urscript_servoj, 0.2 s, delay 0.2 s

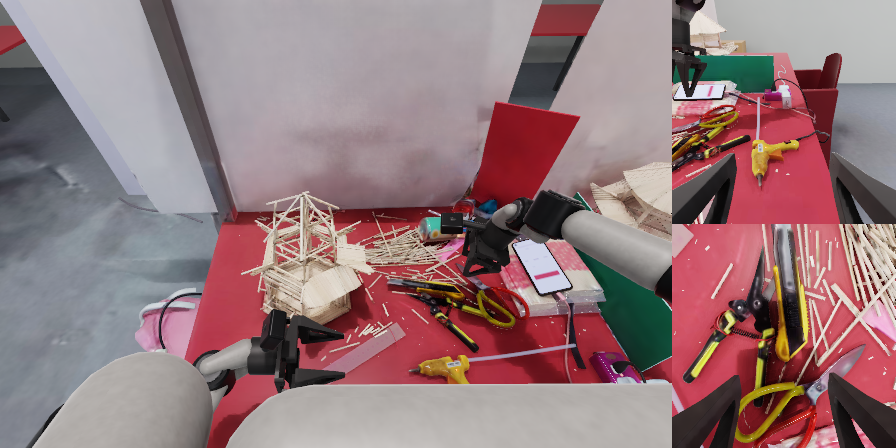R joints -21 51 -34 -103 -13 35 -63, 504 -227 141, 7 25 -97, 97 -24 1, 55. L joints 40 51 1 -123 26 -24 -74, 280 59 197, 1 -100 -1, -100 -1 0, 59. Torso joints 701. Base. Camera 63 62 720, 70 0 -72, 0 -100 0
servoj([-0.3648, 0.8938, -0.5917, -1.7998, -0.2320, 0.6026, -1.1023]) # right
rq_move(101) # right
servoj([0.6997, 0.8844, 0.0143, -2.1500, 0.4617, -0.4124, -1.2920]) # left
rq_move(88) # left
set_torso([0.701])
set_base([0.000, 0.000, 0.0000])

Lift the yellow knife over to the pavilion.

servoj([-0.3965, 0.8055, -0.6473, -1.7035, -0.3507, 0.6141, -1.1174]) # right
rq_move(122) # right
rq_move(85) # left
